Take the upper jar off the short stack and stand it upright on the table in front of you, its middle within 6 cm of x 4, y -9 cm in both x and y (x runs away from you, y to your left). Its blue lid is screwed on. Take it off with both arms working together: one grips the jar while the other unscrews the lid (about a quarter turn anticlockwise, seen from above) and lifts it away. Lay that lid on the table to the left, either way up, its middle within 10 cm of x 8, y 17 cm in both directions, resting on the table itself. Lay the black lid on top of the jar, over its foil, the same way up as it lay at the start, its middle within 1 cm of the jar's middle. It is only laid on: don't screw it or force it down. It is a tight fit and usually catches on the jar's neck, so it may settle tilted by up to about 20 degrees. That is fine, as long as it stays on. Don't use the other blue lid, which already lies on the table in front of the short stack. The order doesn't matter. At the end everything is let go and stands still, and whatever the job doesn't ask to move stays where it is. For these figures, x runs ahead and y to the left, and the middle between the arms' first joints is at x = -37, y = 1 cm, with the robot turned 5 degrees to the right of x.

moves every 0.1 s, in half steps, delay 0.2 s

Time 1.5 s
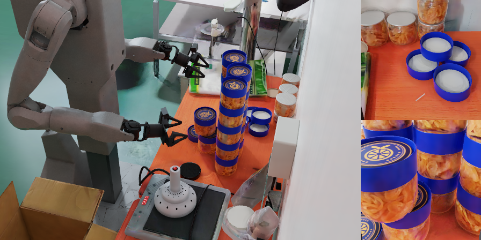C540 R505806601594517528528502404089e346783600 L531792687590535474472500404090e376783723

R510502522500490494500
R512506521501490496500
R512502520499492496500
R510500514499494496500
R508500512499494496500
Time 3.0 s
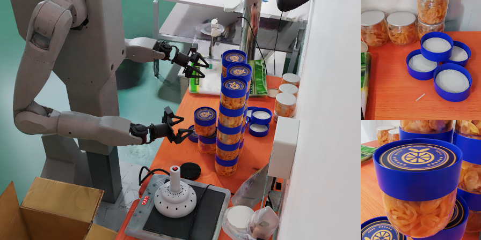C540 R509808610590511543543501410089e353786596 L531792687590535474472500404090e376783723

hold
R515512510
R533526520
R546528524
R548520524
R533508516
R528504511
R527504513
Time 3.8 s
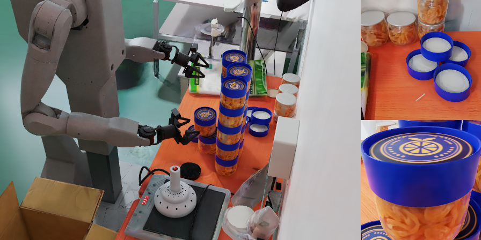C540 R516814615589511543544501410089e361788597 L531792687590535474472500404090e376783723

R526508511
R525500514
R517500508
R514500504
R514502506
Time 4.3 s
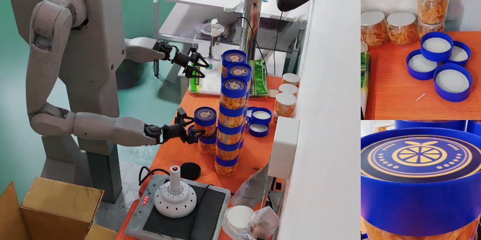C540 R522815617590511543543501410089e366789599 L531792687590535474472500404090e376783723

R515502508
R515500508
R512500505
R507500502
hold
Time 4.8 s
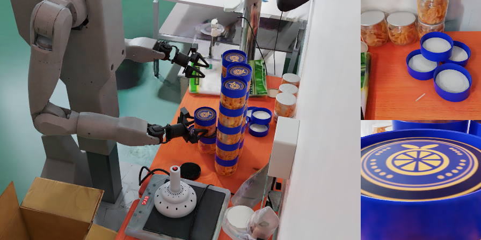C540 R525816619590511543543501410089e369790600 L531792687590535474472500404090e376783723

hold
hold
R501500502500500500481 L491508484502516501500
R501500502500500500481 L483516469502532501500
R500500500500500500483 L481522468504538501500
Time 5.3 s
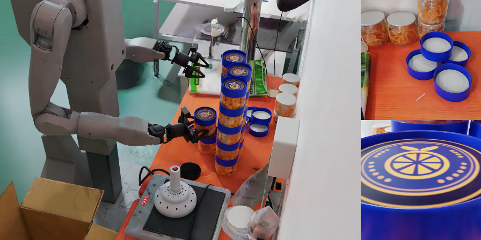C540 R526816619590511543543500410089e370790600 L531792686590535473471500404090e376782725

R500500500500500500483 L481528470507536502500
R489480499500498500483 L481526468507536502500
R479458500 L480522464504538501500
R454462498499488498490 L484520473504534501500
R431478499501478496490 L490516478506528500500
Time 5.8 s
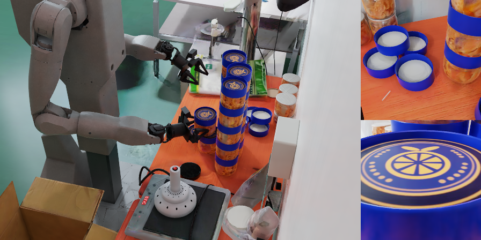C540 R525815619589512543543501410088e369790599 L526797677576537447442502419090e381781740

R429496491499480498490 L492510479504524499500
R430498488500482500490 L491510476502524499500
R427492498501478498490 L492514477502526501500
R429486497501478496490 L492514477504526501500
R432506494501478498490 L492512477504526499500
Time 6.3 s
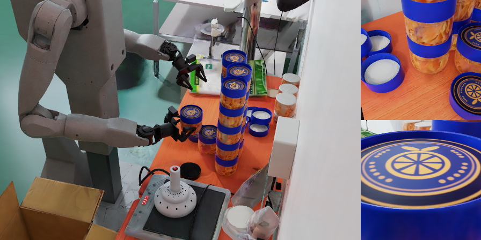C540 R509813620581513558558501418088e358787591 L522801670560540431424503436090e389779752

R434522494499478498490 L489514474504528499500
R450524493499484498490 L490514480504524499500
R472538495502492499490 L495512483504522499500
R487556497 L492512479502524501500
R498558499 L492512479502524501500
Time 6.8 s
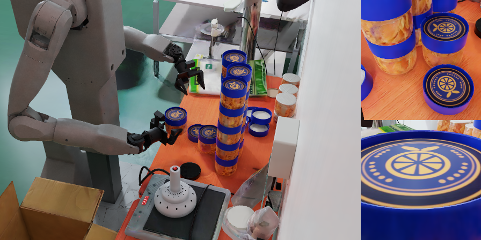C540 R494818619570512570571500430088e351783583 L518804663542542420411504455090e399778759

R501560502 L491512476504528499500
R502560501 L488516472504532499500
R506536500 L497510482504522499500
R506524500 L501510483504522499500
R506520500 L490514474504532499500
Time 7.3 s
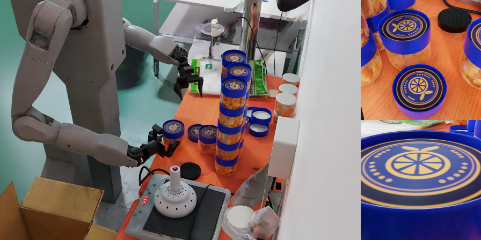C540 R491835618570513571571502430088e354784584 L514808656521544413402503478090e411777762

R506512500 L486522466504538501500
R506500500 L495514468504536499500
L498514469504534499500
L496514470503536497500
L494514471504534499500
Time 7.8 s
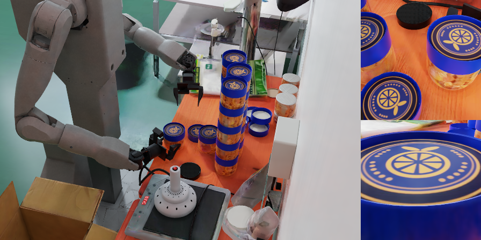C540 R492838618569511571572500430088e356785585 L509813648494547412400501508090e425777762

L497512476504528499500
L502508479501520498500
L505504488499510498500
L501504489500510500500
L492504488501514502500
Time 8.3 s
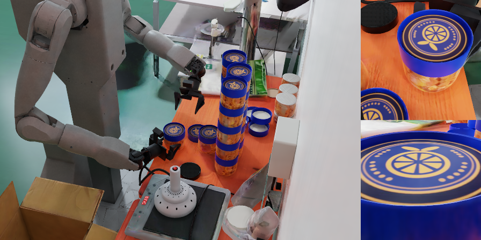C540 R492838618569511571572500430088e356785585 L507817643473549417405501532090e438778757

L492508486502514501500
L500502484501512498500
L500504485499512498500
L501504487500510500500
L500502492
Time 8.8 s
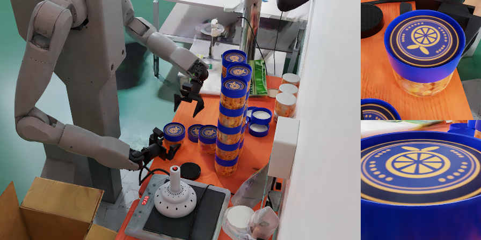C540 R493838618569511571572500430088e356785585 L504818640463550422409500542090e443778754

L499500496
hold
hold
L491510482
L480520466
L472524454
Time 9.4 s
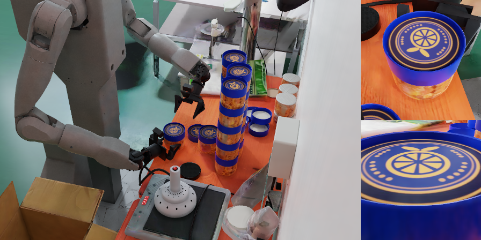C540 R493838618569511571572500430088e356785585 L504819639461550423411500545090e444779752

L472520454
L485512469
L489508476
L492506477
L492506479
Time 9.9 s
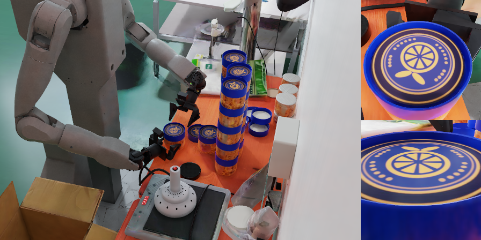C540 R493838618569511571572500430088e356785585 L498823630460550423411500546090e443782747

L490504480
L493504483
L496504485
L496502485
L493500483
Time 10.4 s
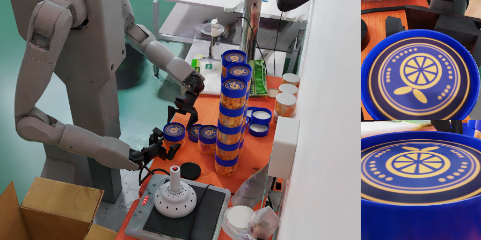C540 R493838618569511571572500430088e356785585 L497825626460550423411500546090e442783744

L497500488
L496500493
hold
hold
hold
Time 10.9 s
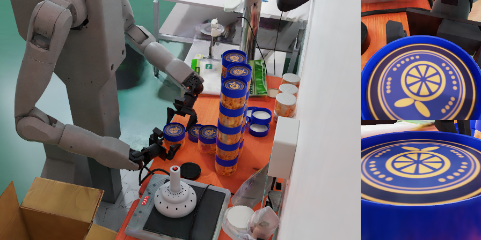C540 R493838618569511571572500430088e356785585 L496825624461550423411500545090e442783743

L499500498500500500486
L499500498500500500486
L500500500500500500488
L500500500500500500488
L500500500500500500488
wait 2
R498500501500508500490 L498500501500486500490
R498500501500514500490 L496500501500470500490
R494502508500516500490 L487504506500464500490
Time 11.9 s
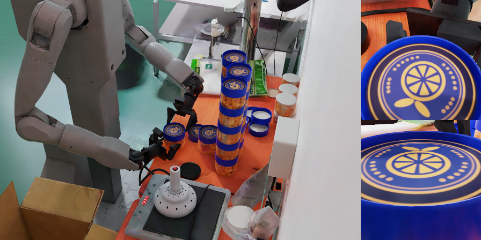C540 R493838618570511570571500429088e356785586 L496825623462550422410500544089e440783743

R486506510501514502490 L479506508501466502490
R490504509501514502490 L483504507501464502490
R492502508500514500490 L485504504501464502490
R492502508500514500490 L485504504499464502490
R491502507501514502490 L484504502501466502490
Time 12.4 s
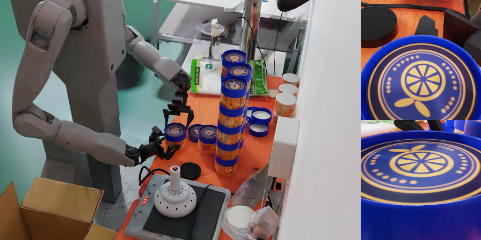C540 R493838618580510559559500420088e352785592 L496825624488551415401500514088e425785746

R491504507501516502490 L484504502500464500490
R494502508500516500490 L484504502500464500490
R494502508500514500490 L484504502499464502490
R493504506501514502490 L484506500501464502490
R493504506501516502490 L485504500501464502490
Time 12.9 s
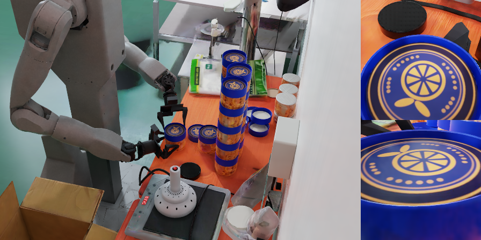C540 R493838618588510547547500412088e348784599 L494825624516550415402501482088e406785743

R492502508501516502490 L485504500501464502490
R494504508500516500490 L485502498499466502490
R494504508500514500490 L485506498499464504490
R493502506501508502490 L487498499499478504490
R493504506 L490490501501494502490
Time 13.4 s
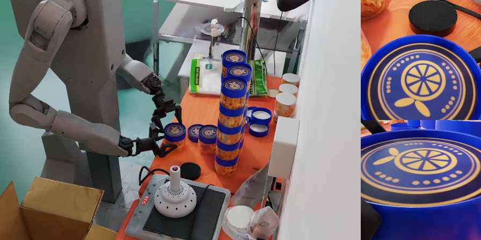C540 R493837618594510533534500406088e345783607 L492825623543550424413501452088e387784735

R495504505 L492478502
R497504503 L497472503
L498478501
R498504501 L499482502
L499482502
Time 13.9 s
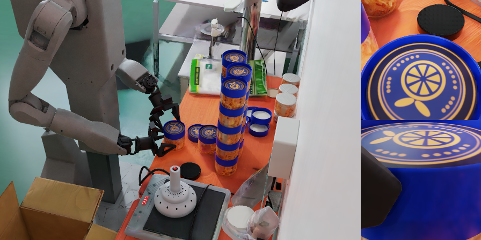C540 R492838619595511531531500405088e344782610 L491821623547551428416500445088e381783731

L499478502
L501482502
L500482500
L498482501
L499486502
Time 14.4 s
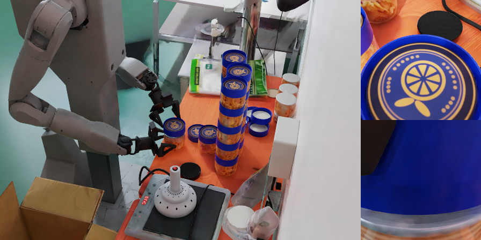C540 R492838619595511531531500405088e344782610 L491817623547551428416500446088e381783731

L501492504
L499500504
L499500504
L501500504
L501500504
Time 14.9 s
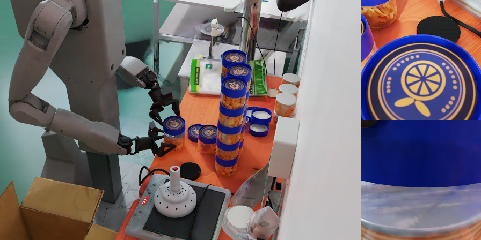C540 R492838619594511531531500405088e344782610 L491815623547550427416500446088e381783732

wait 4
R500500500500500500514 L510504528
L522506556
L528510569
L527510567
L522508562
L521512567
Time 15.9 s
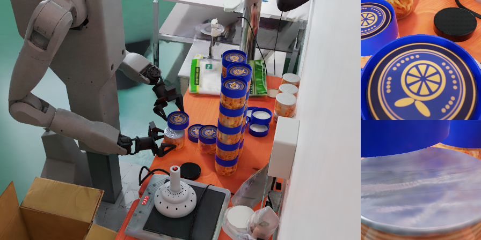C540 R492838619594511531531500405089e344782610 L496816634547550428416501446088e382782737

L518510549
R486498496 L517510547
R473494491 L517510553
R464494489 L523512568
R471496492 L520514555
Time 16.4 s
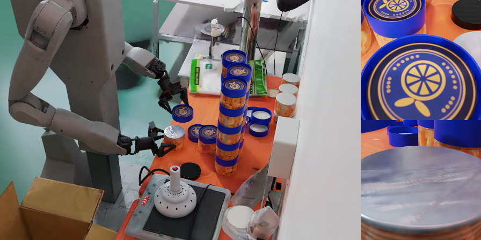C540 R491838619594511531531500405089e343782610 L501816647547550427416501446088e384780745

R466494483 L518512549
R456488477 L517510551
R448484469 L525512566
R457494479 L521514554
R479498483500508506500 L516528543
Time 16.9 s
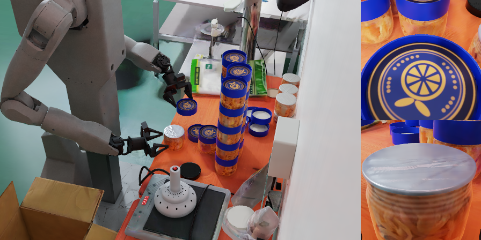C540 R482836616594511531532500405089e336778608 L506818661547550427416500446088e386778752

R496496478501518510500 L513542540
R504490476501522510500 L519552553
R501492489502512506500 L516536541
R500498484501514510500 L510542522
R507500467500522515500 L506556507
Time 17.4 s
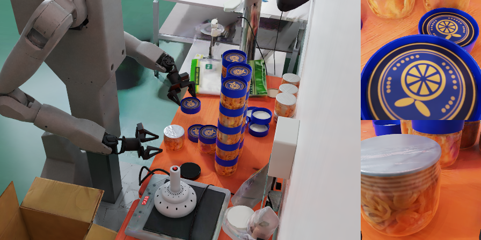C540 R478835610596517522522502402089e331775610 L511827674547551428416500446088e388776756

R509494466499520511500 L504562505
R511494472499522513500 L506554507
R511496464499526517500 L506544500
R513494459501530518500 L507522496
R517494458500532516500 L505506495
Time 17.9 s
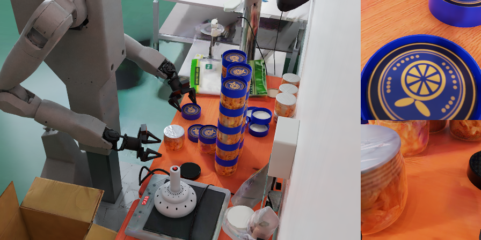C540 R480836602595530505504502400089e331775617 L511840678546551428416500446088e390777756

R525496458500530516500e527512523 L501502498
R533496462500530515500e536518511 L502502499
R550494457500522506500
R557496459500514500500
R552500464501512498500
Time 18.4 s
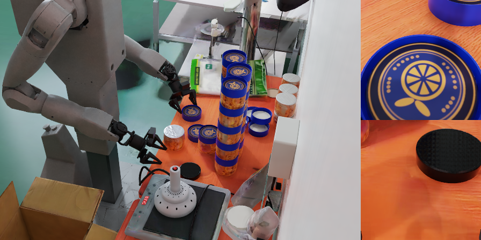C540 R484837591587544480478499403089e336777624 L512841677546550427416500446088e391778755

R540504472502510499500e534522474
R532502481502508499500e526518466
R524504483
R520504482500504500500
R517504485
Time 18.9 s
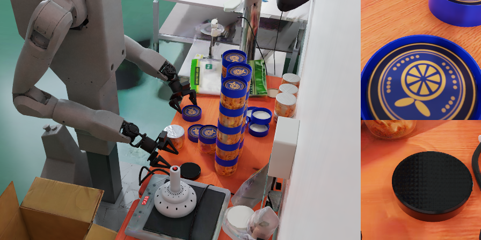C540 R495837585586544473469500405089e346782621 L512841677546550427416500446088e391778755

R517500493502504499500e514508482
R514500492e511508478
R514502492500502500500
R514504492
R510502493500504500500
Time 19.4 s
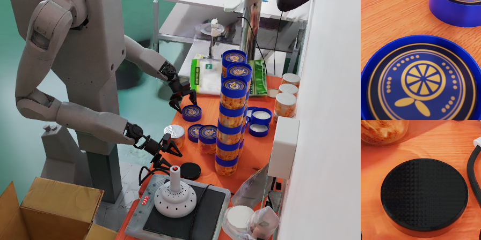C540 R498838582585544470467500406089e349784618 L512841677547550427416500446088e391778755

R505500495e502502485
Re498502484
hold
hold
hold
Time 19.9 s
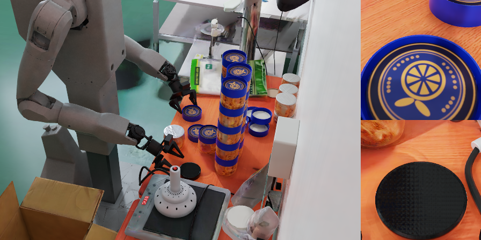C540 R500838581584544468465500406089e351785617 L512841677547550427416500446088e391778755

hold
R507512496 L500500500500500500514
R512524492
R516528491 L493476510
R516522491 L485450519
R515512494 L481436514489512497500
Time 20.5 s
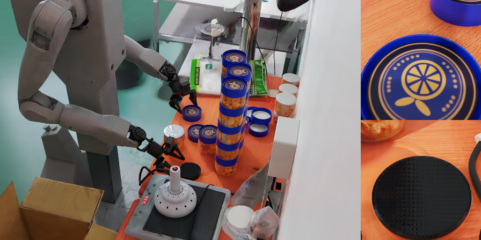C540 R501842580584545468465500406089e353785616 L512841677547551427416500446089e391778755

R511504495e509504481 L482442509479526493500
R510500497e505504482 L488446503477530492500
R510498491 L499442502476528490500
R507500496 L504460499486518494500
R506500498 L503466497488516493500
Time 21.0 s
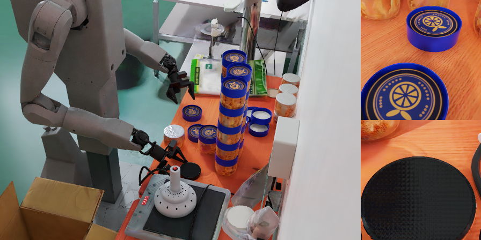C540 R504844578584545468465500406089e356787613 L507827678535537414408497461090e391774762

R506500498 L498464494486518494500
R505500496 L498462494484518494500
L503476497491510496500
R502500499 L504480499493508496500
R502502499 L499480496493510496500
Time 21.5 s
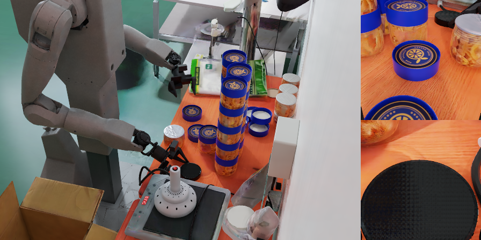C540 R505844578584544468465500406089e357787612 L507819677524524406403498475090e397774765

L499478496493510496500
R504500499 L501478498493510498500
L501480498493510498500
R504500499 L501482498493508496500
Re501502489 L499482498493508496500
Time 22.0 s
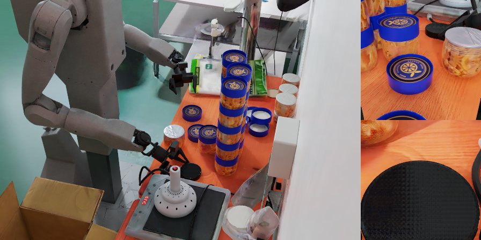C540 R506844577584544468465500406089e358787612 L507815676517518403402499482090e400774766

Re501500489 L498488499496506499500
L500494500
L500496500
hold
hold
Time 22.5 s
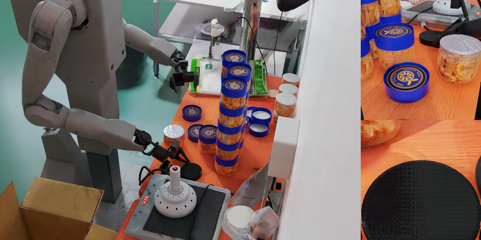C540 R506844578584544469465500406089e358787611 L507812676514515402401500486090e402774766

hold
R501500498500500500491
R501500498500500500491
R500500500500500500493
R500500500500500500494
R500500500500500500494
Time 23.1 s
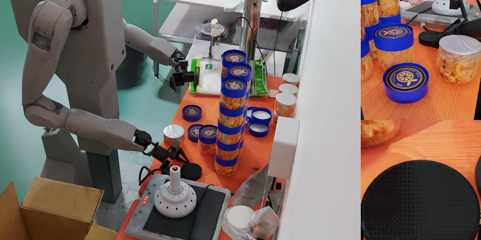C540 R506844578584544468465500406087e358787611 L507812676513515402401500487090e402774766

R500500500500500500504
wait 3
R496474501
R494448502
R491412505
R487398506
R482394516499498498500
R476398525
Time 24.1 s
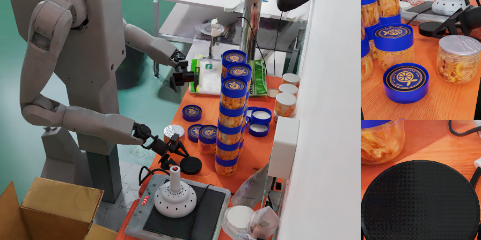C540 R506833579584545469465500406087e355786611 L507812676513514402401500487090e402774766

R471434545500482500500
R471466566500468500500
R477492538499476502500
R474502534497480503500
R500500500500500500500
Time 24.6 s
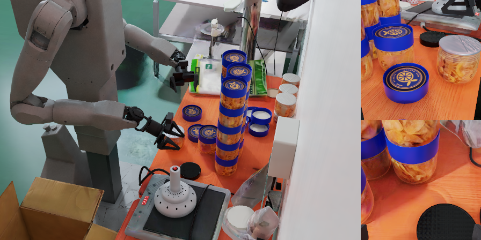C540 R501815589588544481478501402079e346783608 L507812676513514402401500487090e402774766

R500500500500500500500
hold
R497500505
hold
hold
